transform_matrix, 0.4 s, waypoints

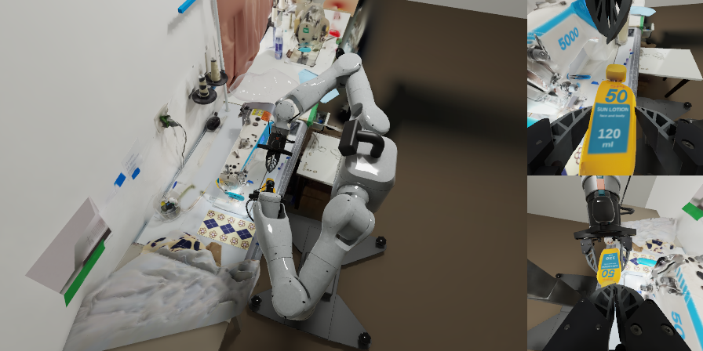R 329 -53 208, 1 72 -69, 99 9 10, 0. L 313 27 136, 22 -64 -74, -97 -21 -11, 59. Camera 98 695 1250, 19 -55 -81, -94 -33 0
right matrix: -0.135 0.991 0.005 0.329 0.684 0.089 0.724 -0.053 0.717 0.101 -0.690 0.208; gripper: 0.000
left matrix: 0.085 -0.972 0.217 0.313 -0.740 -0.208 -0.640 0.027 0.668 -0.107 -0.737 0.136; gripper: 0.059

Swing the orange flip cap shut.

right matrix: -0.151 0.988 -0.003 0.317 0.695 0.109 0.711 -0.039 0.703 0.105 -0.703 0.196
left matrix: 0.084 -0.972 0.218 0.313 -0.739 -0.208 -0.641 0.027 0.668 -0.107 -0.736 0.136; gripper: 0.019
